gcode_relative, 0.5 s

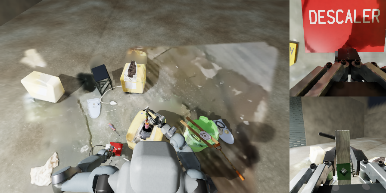R 456 25 651, 67 71 20, 73 -69 0, 26. L 297 378 35, 28 -4 -96, -13 -99 0, 0. Camera -57 26 1475, 62 3 -79, 4 -100 -1

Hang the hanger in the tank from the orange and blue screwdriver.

T1 G91 G1 X0.0 Y0.0 Z0.0 A0.0 B0.0 C0.0 S0.0
T2 G91 G1 X56.7 Y12.4 Z73.3 A0.7 B-2.1 C10.8 S49.4
